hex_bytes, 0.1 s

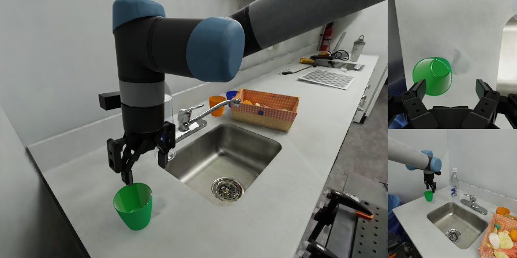R -103 281 307, -8 99 -9, 68 12 73, 75. Camera 552, -1 50 86, 100 1 0

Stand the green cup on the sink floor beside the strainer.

7FE7FC83A8048077FE994
